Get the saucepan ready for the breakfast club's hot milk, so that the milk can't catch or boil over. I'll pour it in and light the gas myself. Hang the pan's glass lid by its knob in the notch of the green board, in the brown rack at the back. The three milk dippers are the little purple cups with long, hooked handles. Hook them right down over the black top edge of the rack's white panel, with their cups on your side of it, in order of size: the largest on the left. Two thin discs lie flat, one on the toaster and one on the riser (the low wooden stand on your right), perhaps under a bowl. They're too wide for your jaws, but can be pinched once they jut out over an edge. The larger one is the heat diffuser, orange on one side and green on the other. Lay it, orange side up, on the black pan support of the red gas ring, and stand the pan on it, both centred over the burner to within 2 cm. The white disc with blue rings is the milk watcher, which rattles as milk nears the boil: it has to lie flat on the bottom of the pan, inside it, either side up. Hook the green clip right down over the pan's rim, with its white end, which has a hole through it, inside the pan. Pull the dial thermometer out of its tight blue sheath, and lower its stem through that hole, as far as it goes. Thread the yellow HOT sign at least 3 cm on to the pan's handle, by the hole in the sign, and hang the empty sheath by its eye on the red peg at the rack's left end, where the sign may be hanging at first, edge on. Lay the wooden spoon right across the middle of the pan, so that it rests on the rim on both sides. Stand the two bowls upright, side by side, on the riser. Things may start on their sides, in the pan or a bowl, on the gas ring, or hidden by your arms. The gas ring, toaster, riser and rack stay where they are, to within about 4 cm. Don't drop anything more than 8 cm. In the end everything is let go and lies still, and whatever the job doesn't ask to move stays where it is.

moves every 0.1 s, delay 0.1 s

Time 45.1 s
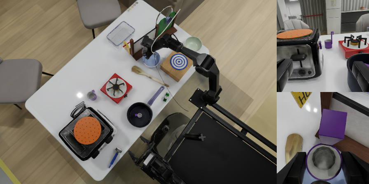C576 R513753386455587518537500593045 L495745233425504566565512575087

R509494538503516503490
R510497537503515502490
R508497534504513502490
R508496532504513502490
R507495530505511502490
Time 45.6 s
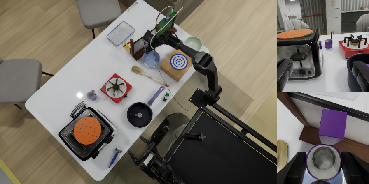C576 R517758397460589523555503583045 L495745233425504566565512575087

R506493527505509502490
R505492525506507502490
R504491523506507502490
R504490522506506502490
R504489521506506502490
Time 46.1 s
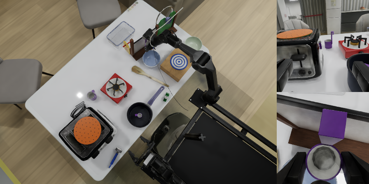C576 R519761401463589525562504579045 L495745233425504566565512575087

R504489521506506502490
R504489520507505502490
R503487518507504502490
R503486516507503502490
R502485515507502503490
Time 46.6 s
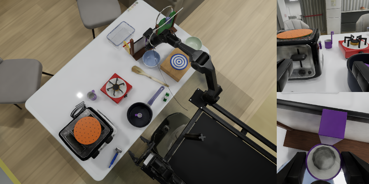C576 R520763403464590526565504576045 L495745233425504566565512575087

R502484515507502503490
R502484515507502503490
R501484514507502503490
R500485512507501502490
R500487508505501502490
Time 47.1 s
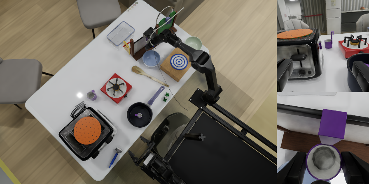C576 R520762405464589529566502575045 L495745233425504566565512575087

R499489505503501502490
R499493502
R499497501
hold
hold
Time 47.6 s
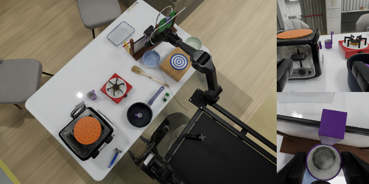C576 R520759406462587531566501575045 L495745233425504566565512575087

hold
R499502502
R498504505
R497506507500500499490
R497510507
R499516504
R501519501499500497490
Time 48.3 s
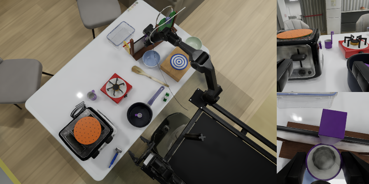C576 R518759409462586533566501575045 L495745233425504566565512575087

R501517500
R501517500
R500517499
R500515498
R500516498
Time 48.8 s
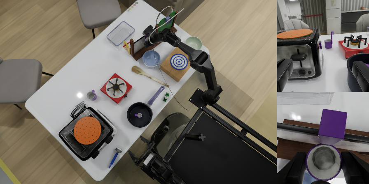C576 R519762409463587533567500575045 L495745233425504566565512575087

R500516498
R500514498
R500512498
R500511498
R499511498
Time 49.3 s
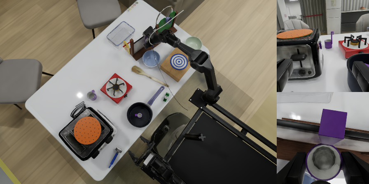C576 R519764409463586533567500575045 L495745233425504566565512575087

R499511498
R499510498
R500510498
R500510498
R499508498
R499505498
R500502498
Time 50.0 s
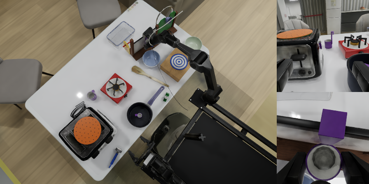C576 R519767409463587533567500575045 L495745233425504566565512575087

hold
hold
hold
R500500499499499500517 L497498500498499498460
R500500499499499500517 L494496499496497496460
R504493495499500500515 L492494499494496494460
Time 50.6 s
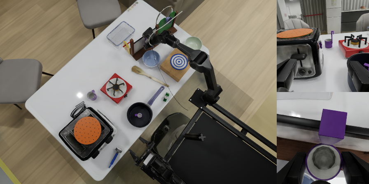C576 R519767409463587533567500575059 L494746233424508564565512575054

R508485492 L491487499494496495460
R512479489 L488479500494496494460
R513475488 L485477501493495493475
R516476484498500498500 L478475502491493490494
R519477479497500497500 L472473502490492488500
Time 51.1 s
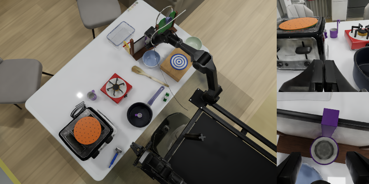C576 R522760406463587533566500575060 L490745233422523558562513578000

R525482474496499496500 L469473502490492488500
R529485470496499496500 L469474503491493488500
R528490472496499496500 L473477503493494490500
R529493472496500497500 L471478503494494491500
R530495471497499497500 L468477502495494491500
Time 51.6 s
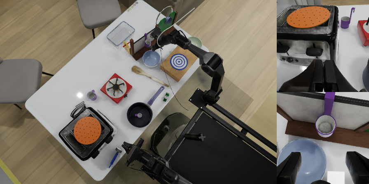C576 R533750395465589530566500575060 L478739233423547543555514582000

R530497472497499497500 L467476503495494491500
R530498473498499498500 L464474503496494491500
R530499474 L462474504497494491500
R530500475 L461473503497493491500
R529501476500500500500 L461474503498494492500
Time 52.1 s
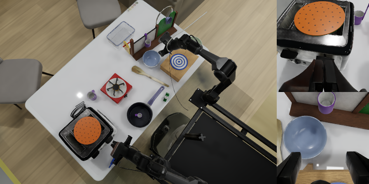C576 R544746384466589530565499576060 L464735234429562533550513585000

R530502477501500500500 L461472503499494493500
R529503478501500500500 L462472502499494494500
R529503478501500501500 L462471503500494495500
R529504479502500502500 L463471502501494495500
R528505479503500502500 L464470501501495496500
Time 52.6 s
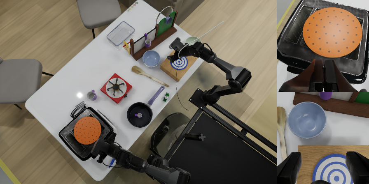C576 R557741373463587534565498576060 L446731237435572525545509589000

R528502479504500503500 L466469501501495497500
R527499479505500505500 L467468501502496499500
R527497480506500506500 L468466501503496500500
R517502488504500503500 L481468500503497501500
R516502488504500504500 L482467501504497502500
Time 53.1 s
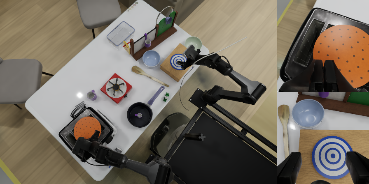C576 R571735362455578543565496576060 L428728237440578519540508592000

R518501486506501506500 L479465502504497502500
R523499483508501508500 L472462502505497502500
R513502491505501505500 L484464502504498503500
R507504497503500503500 L487467501504498503500
R502505500501500502500 L489466502505498504500
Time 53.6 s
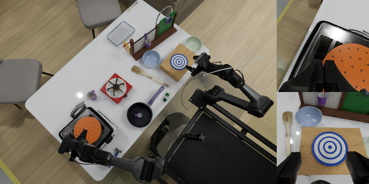C576 R582730353446565553566493575060 L413729238443580518536505593000

R501507501501500501500 L487464502505498504500
R499506502500500501500 L491464501505498504500
R497507504499501501500 L496462501505499505500
R497506504500501501500 L505460501504500505500
R497506504499501501500 L510457501504500506500
